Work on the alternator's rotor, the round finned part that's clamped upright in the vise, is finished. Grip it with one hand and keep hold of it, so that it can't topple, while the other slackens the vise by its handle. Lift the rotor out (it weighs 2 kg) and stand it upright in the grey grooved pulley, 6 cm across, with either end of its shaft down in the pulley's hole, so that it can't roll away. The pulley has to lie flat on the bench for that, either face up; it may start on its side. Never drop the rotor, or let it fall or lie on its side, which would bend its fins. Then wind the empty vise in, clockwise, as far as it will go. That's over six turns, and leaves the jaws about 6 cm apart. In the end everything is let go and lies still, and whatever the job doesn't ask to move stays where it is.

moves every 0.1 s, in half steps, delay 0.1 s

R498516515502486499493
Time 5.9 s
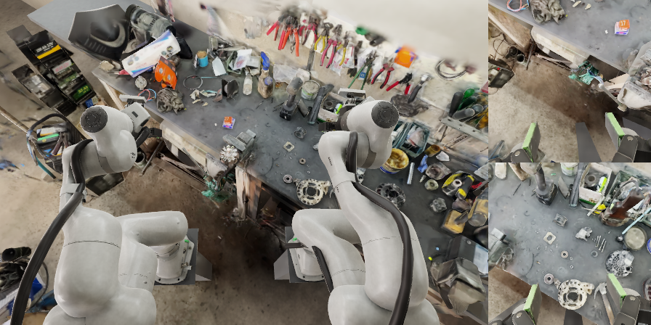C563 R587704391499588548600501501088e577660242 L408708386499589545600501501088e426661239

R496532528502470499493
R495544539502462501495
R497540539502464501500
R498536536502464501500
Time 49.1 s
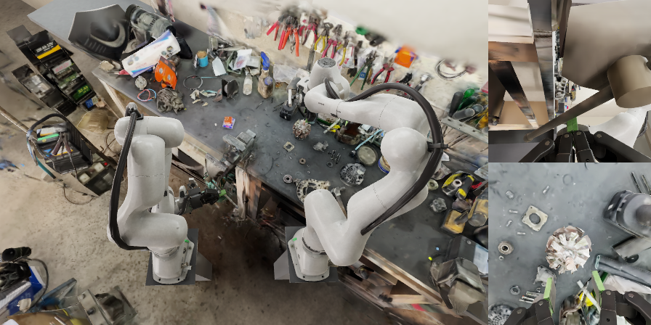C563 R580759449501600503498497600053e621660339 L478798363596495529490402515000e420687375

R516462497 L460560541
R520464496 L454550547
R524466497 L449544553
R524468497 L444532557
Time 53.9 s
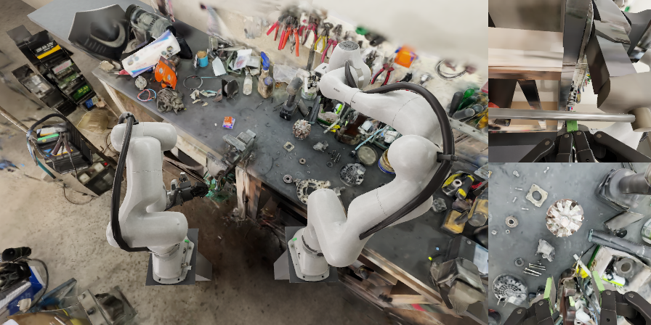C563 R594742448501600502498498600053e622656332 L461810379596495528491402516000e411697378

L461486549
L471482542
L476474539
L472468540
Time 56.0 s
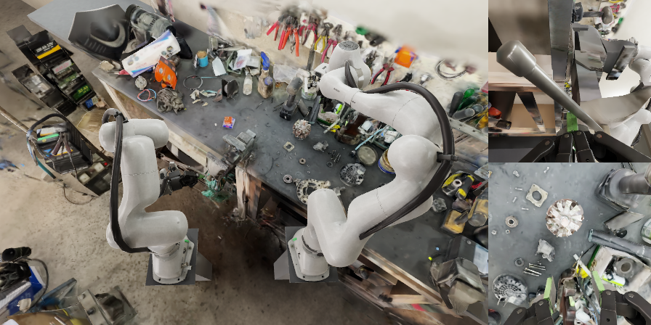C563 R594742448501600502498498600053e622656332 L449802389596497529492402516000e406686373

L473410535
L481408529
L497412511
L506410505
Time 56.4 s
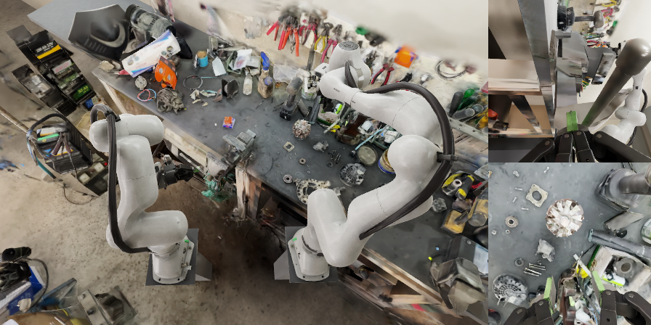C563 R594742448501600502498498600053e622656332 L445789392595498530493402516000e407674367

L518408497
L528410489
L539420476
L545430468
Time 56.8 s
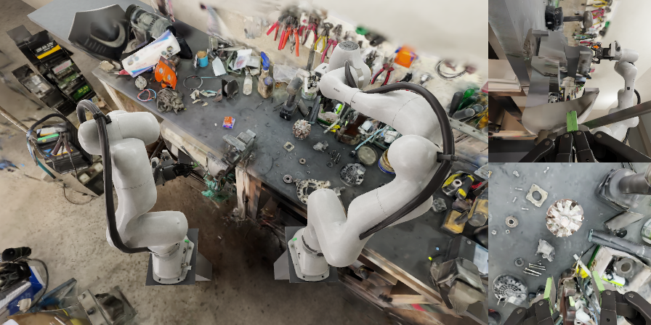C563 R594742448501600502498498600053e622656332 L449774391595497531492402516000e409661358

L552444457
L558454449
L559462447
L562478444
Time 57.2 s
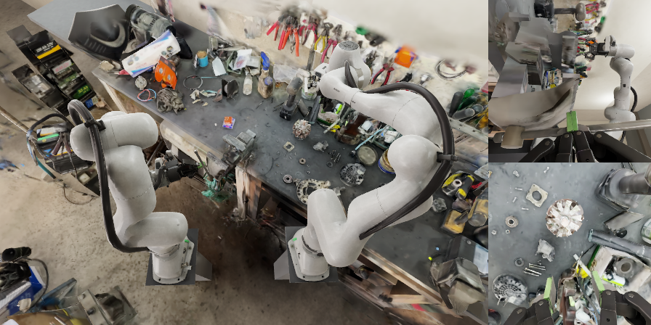C563 R594742448501600502498498600053e622656332 L458765384595496531491402515000e412652349

L566494441
L569504438
L566520441
L560532444
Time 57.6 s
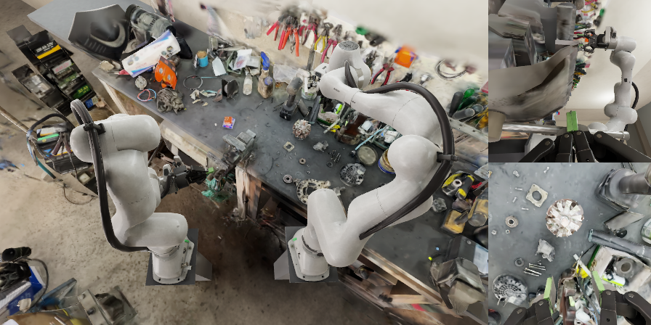C563 R594742448501600502498498600053e622656332 L469765375595495532490402515000e416651348

L557544447
L551554453
L543564464
L538568472
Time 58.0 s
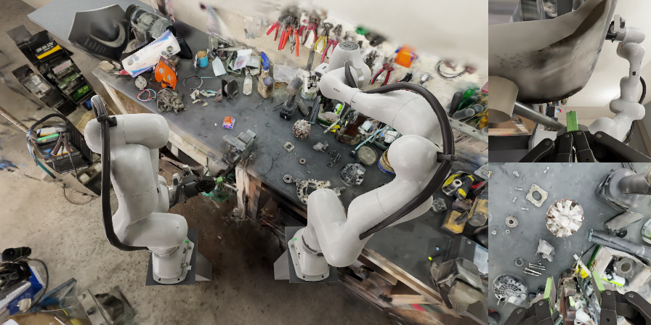C563 R594742448501600502498498600053e622656332 L478774367595495531490402515000e419659357

L526574484
L516580491
L509582495
L497582505
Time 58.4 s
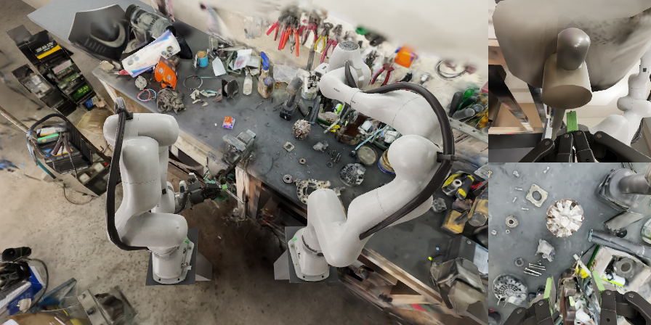C563 R594742448501600502498498600053e622656332 L482787364595494530489402515000e420674369

L486580517
L478576525
L470568532
L462560541
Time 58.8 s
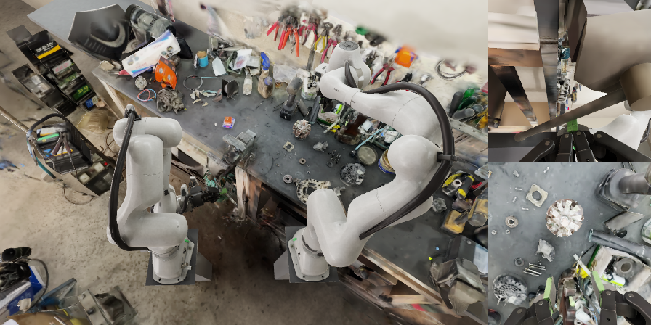C563 R594742448501600502498498600053e622656332 L479801366595495530490402515000e418689376

L456554547
L447544553
L444532558
L441522562
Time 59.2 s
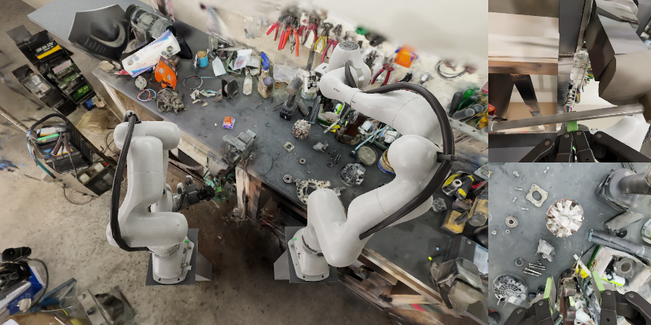C563 R594742448501600502498498600053e622656332 L469809374596495529490402515000e414696378

L440506564
L439494567
L439484567
L434460572
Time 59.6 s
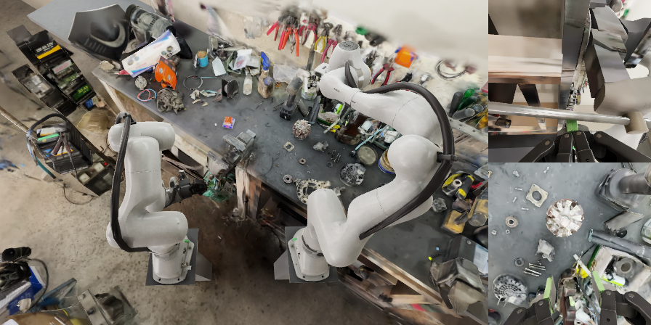C563 R594742448501600502498498600053e622656332 L459809382596496528491402516000e409694376

L431436575
L441420568
L458418554501494498500
L481418533
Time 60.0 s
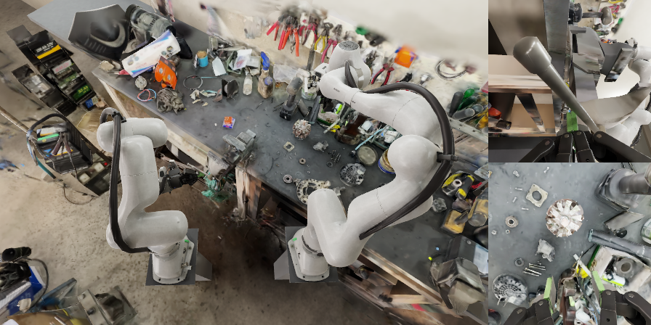C563 R594742448501600502498498600053e622656332 L448798392596497529492402516000e406683372

L488416522
L497410511
L504406507500498494500
L518408497500500494500
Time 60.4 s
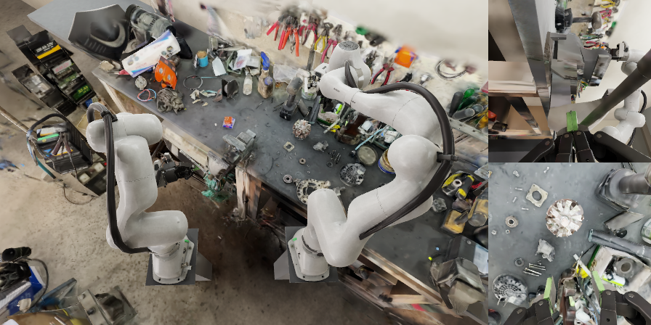C563 R594742448501600502498498600053e622656332 L446785394595498530493402516000e407671365

L528412489
L522444489
L512472492
L505492496
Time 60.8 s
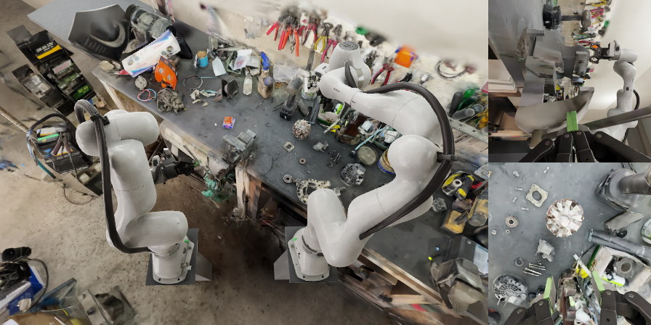C563 R594742448501600502498498600053e622656332 L449774393595497530492402516000e408661358

L503494497
L503494497
L503494497
L503494497
L503494497
L520474484
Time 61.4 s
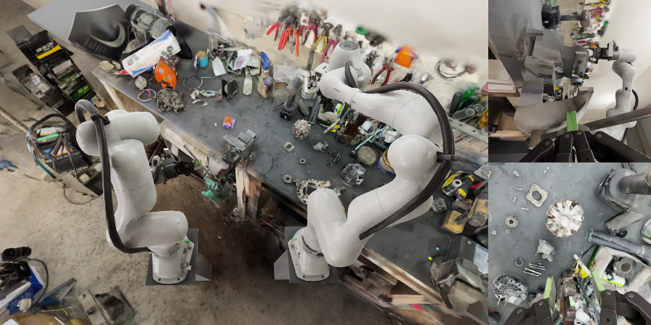C563 R594742448501600502498498600053e622656332 L449774393595496530491402516000e409660357

L535452471
L554444457
L558454451
L558470449
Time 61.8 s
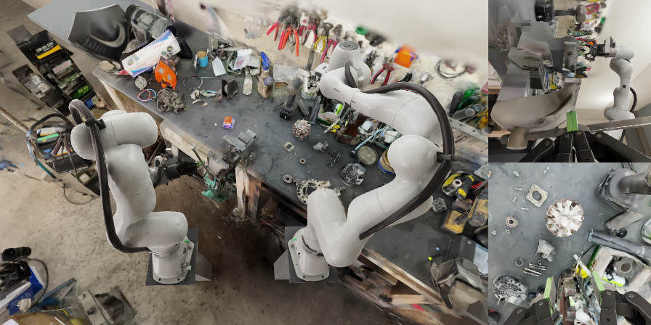C563 R594742448501600502498498600053e622656332 L457766387595496530491402516000e411653351

L559486447
L562496444
L566508441
L562522444
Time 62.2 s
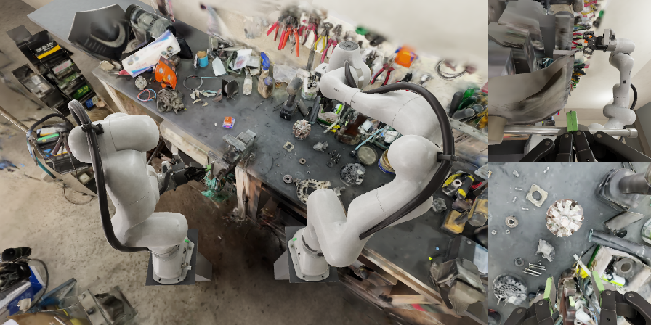C563 R594742448501600502498498600053e622656332 L468764378595494531489402515000e415650347

L557538447
L555548452
L548560458
L540568467
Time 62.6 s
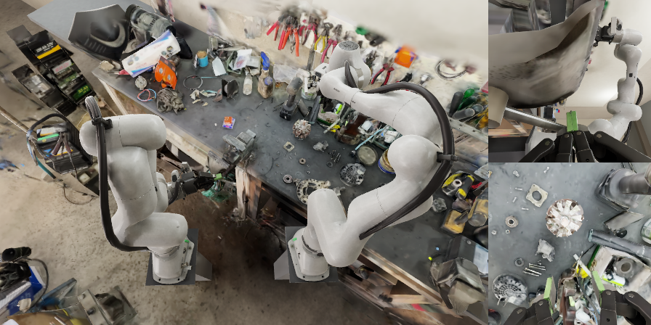C563 R594742448501600502498498600053e622656332 L478770369595494530489402515000e418656354

L534572475
L525580486
L515584493
L508588498
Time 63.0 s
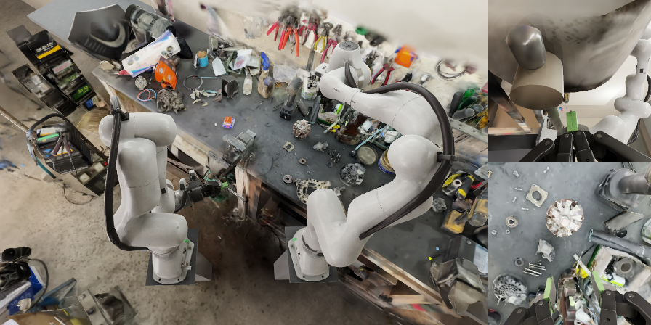C563 R594742448501600502498498600053e622656332 L483783366595494530489402515000e420670366

L496586507
L485584519
L476582526
L467574535
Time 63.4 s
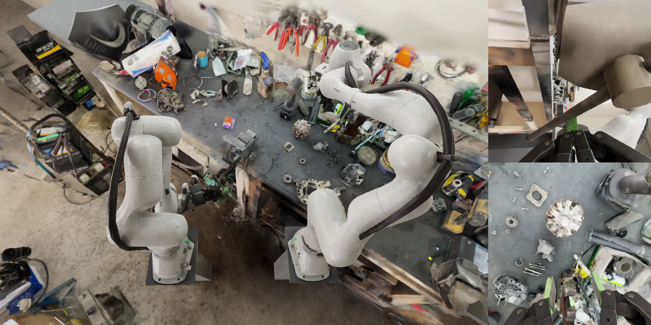C563 R594742448501600502498498600053e622656332 L481797367595494529489402516000e419685374

L458566542
L454560547
L447548553
L443538559
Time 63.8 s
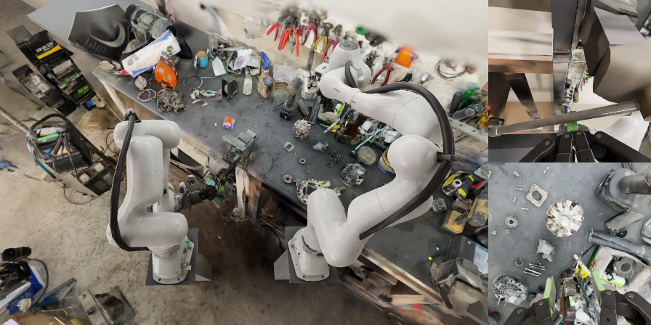C563 R594742448501600502498498600053e622656332 L473807372596494528490402516000e415694377

L440528564
L438512565
L435500568
L435490570
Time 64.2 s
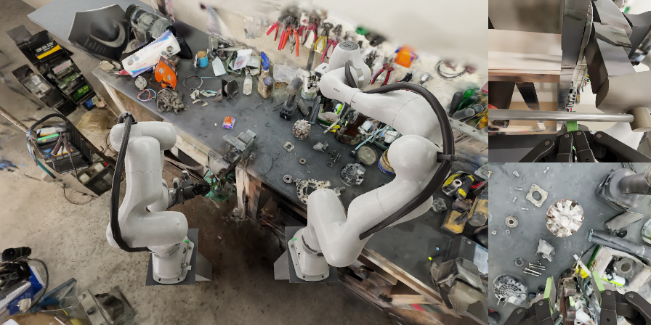C563 R594742448501600502498498600053e622656332 L463809381596495528490402516000e410694377

L430464573
L427442578
L440426570502494499500
L455424558501494498500
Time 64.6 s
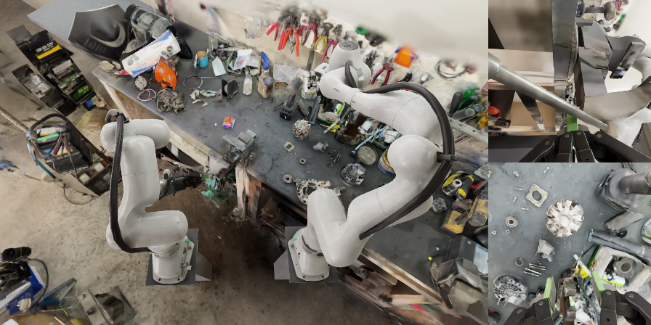C563 R594742448501600502498498600053e622656332 L451801391596497528492402516000e407687374

L477422534
L484418524
L494414514
L501410510
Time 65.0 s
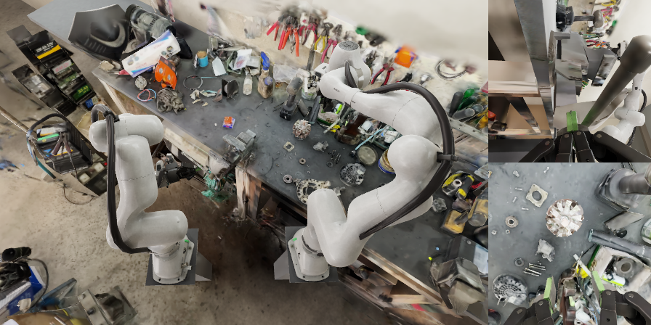C563 R594742448501600502498498600053e622656332 L447788394596497529492402516000e406674367

L516414499
L526416490
L537426476
L541434471
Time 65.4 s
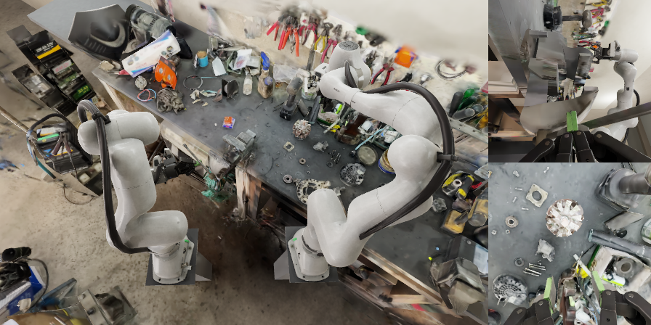C563 R594742448501600502498498600053e622656332 L451773393595496530491402515000e409661358

L549448460
L555460452
L558468449
L561484446
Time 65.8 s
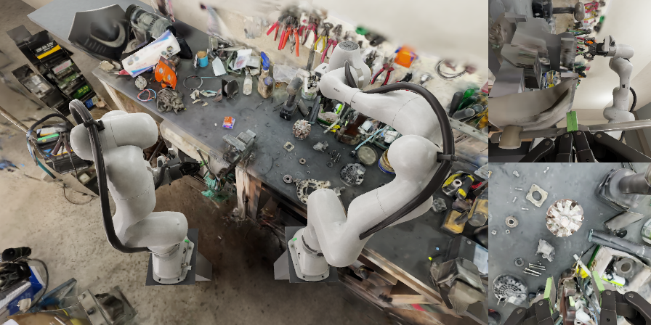C563 R594742448501600502498498600053e622656332 L460765386595495531490402515000e412652350

L564496443
L564508441
L560522444
L557536447
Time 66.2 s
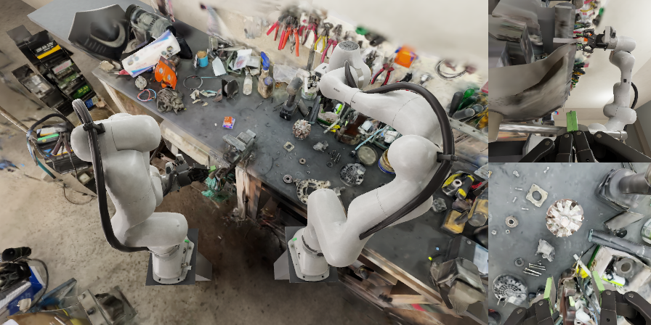C563 R594742448501600502498498600053e622656332 L471764377595494531489402515000e416651348

L556548450
L550560458
L541568469
L534574475
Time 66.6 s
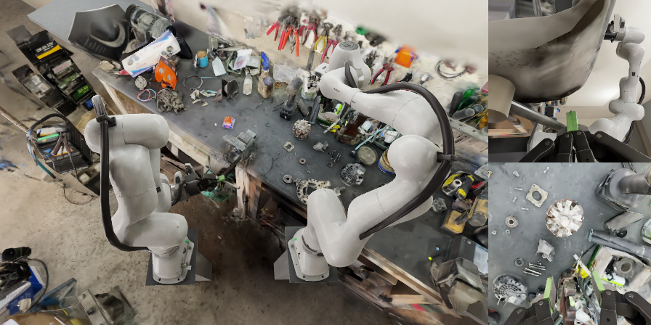C563 R594742448501600502498498600053e622656332 L480773369595494530489402515000e419659357

L525578484
L515584493
L508586500
L496588507
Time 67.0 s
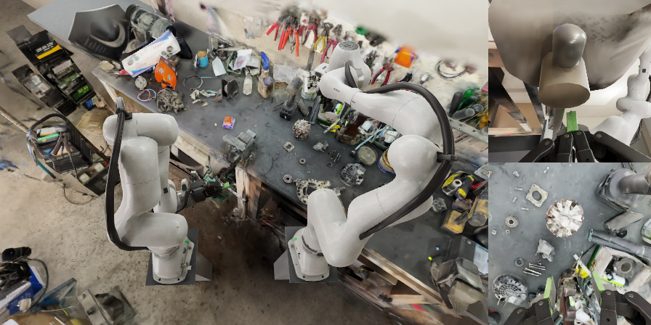C563 R594742448501600502498498600053e622656332 L484786366595493529488402515000e420674369

L484586517
L476582526
L468572533
L460566541
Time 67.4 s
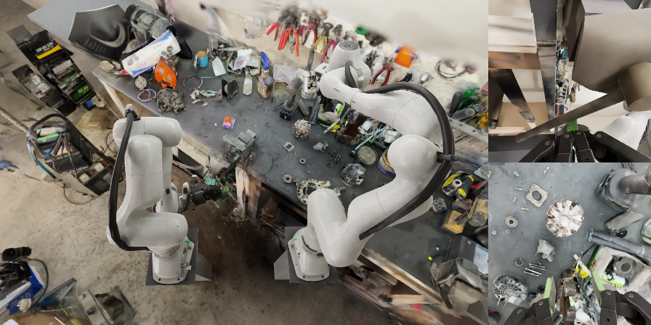C563 R594742448501600502498498600053e622656332 L481800369595494529489402515000e418688375

L457556544
L469542536
L472528533
L471520536
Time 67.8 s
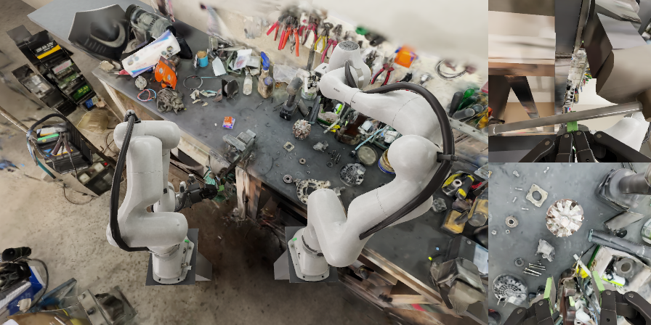C563 R594742448501600502498498600053e622656332 L475807373596494528489402515000e415694377

L468518539
L471516536
L476512532
L478512530
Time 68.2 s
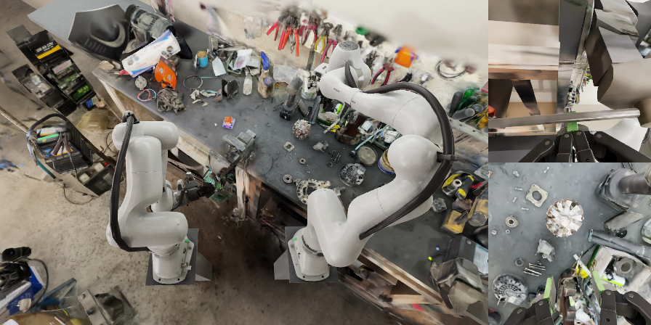C563 R594742448501600502498498600053e622656332 L471808376596494528490402515000e413695378

L478512530
L480512529
L480512529
L480512529
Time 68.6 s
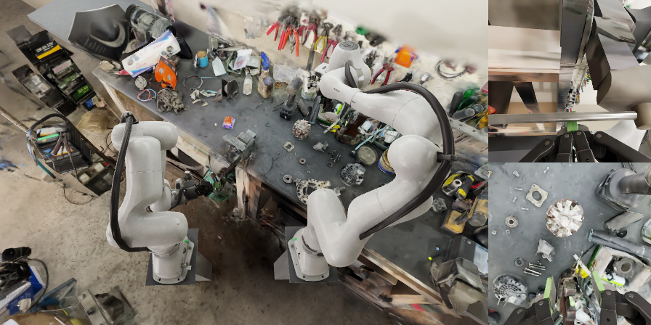C563 R594742448501600502498498600053e622656332 L469809378596494528490402515000e412696378

L485510525
L489508524
L492508521
L492508521
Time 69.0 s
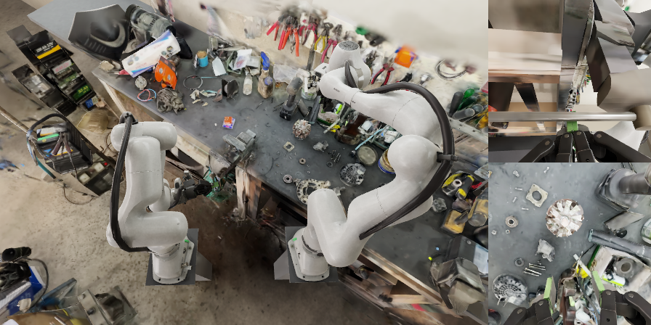C563 R594742448501600502498498600053e622656332 L468810379596494528490402515000e412696378

L492506521
L492506521
L492506521
L492506521
L470500540
L447494560
L432488573
L427464576501494502500
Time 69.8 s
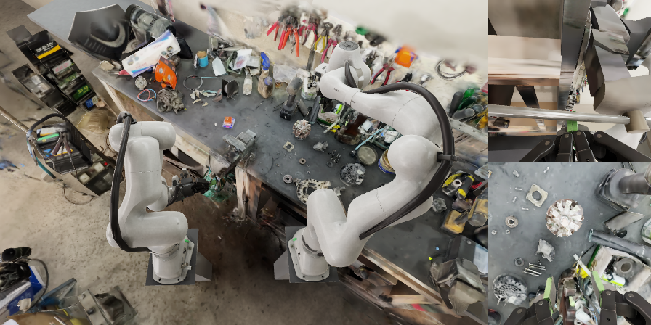C563 R594742448501600502498498600053e622656332 L461809384596495527490402516000e410693376

L429442576500494500500
L441426568
L455424558499494498500
L476422537
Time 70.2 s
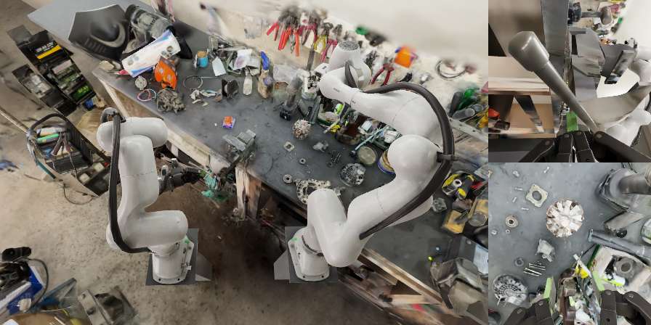C563 R594742448501600502498498600053e622656332 L451798394596496528491402516000e406683372

L485418525
L494414514
L500410508
L515412500
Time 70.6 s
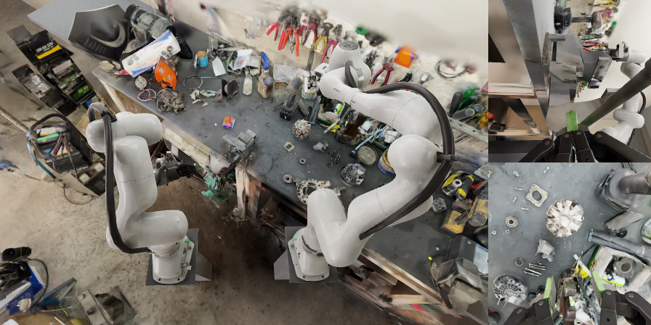C563 R594742448501600502498498600053e622656332 L449784396596497529492402516000e407670365

L524416491
L537428478
L543434470
L551448460
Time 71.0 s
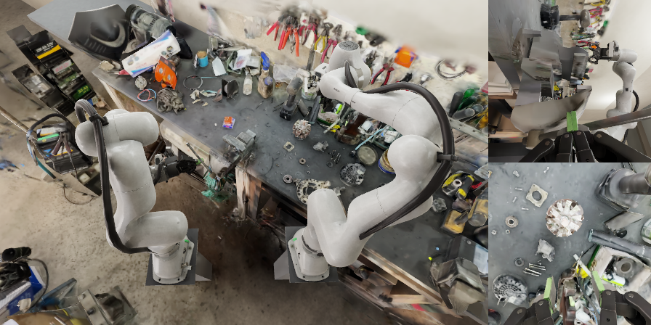C563 R594742448501600502498498600053e622656332 L454771393595496530491402516000e410658355

L555458452
L556468450
L559484447
L564498443
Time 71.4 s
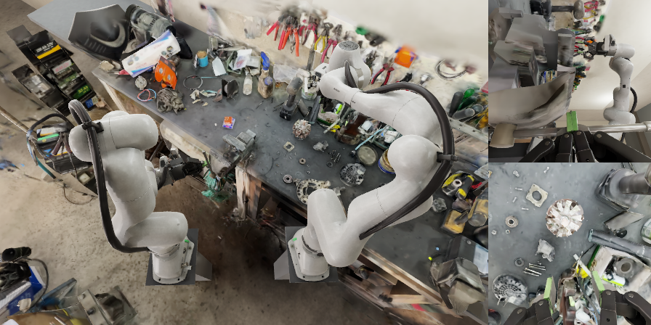C563 R594742448501600502498498600053e622656332 L464764386595495531490402515000e413651348

L566508441
L562522444
L557536447
L556548450
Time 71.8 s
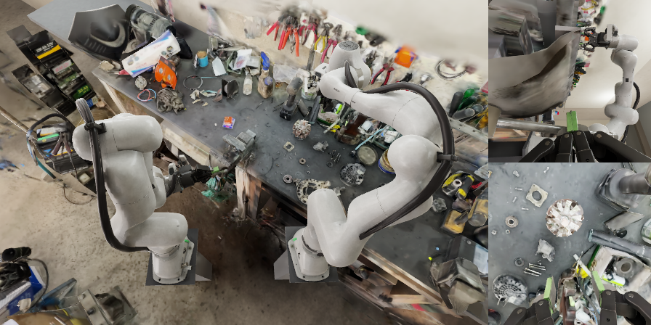C563 R594742448501600502498498600053e622656332 L475766376595494531489402515000e417652349

L548560458
L541568469
L534572475
L525578484
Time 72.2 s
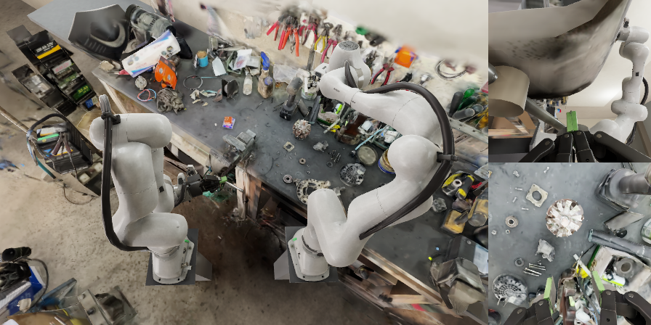C563 R594742448501600502498498600053e622656332 L483776369595494530489402515000e420662360

L515584493
L508588500
L496588507
L486584517
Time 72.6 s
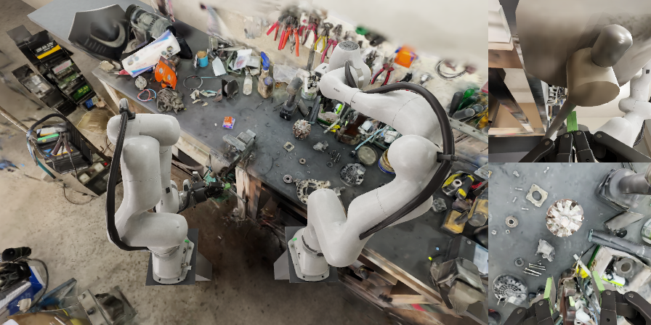C563 R594742448501600502498498600053e622656332 L485790367595494529489402515000e420677371

L476580526
L467572535
L458566542
L454560547
